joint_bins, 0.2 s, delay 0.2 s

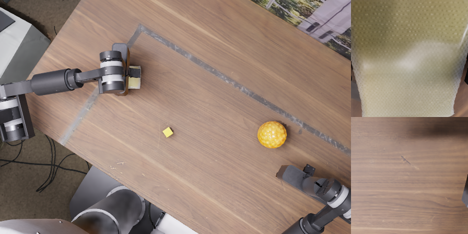R joints -68 75 99 -107 13 131 -7, 483 -427 117, -1 0 -100, 2 -100 0, 80. L joints -113 -94 139 -91 -16 108 8, 493 183 24, 0 -1 -100, -87 -49 1, 80. Camera 380 -90 1384, 6 5 -100, 53 -85 -1

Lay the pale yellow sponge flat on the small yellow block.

128 128 128 128 128 128 128 253 128 129 130 129 126 126 127 253
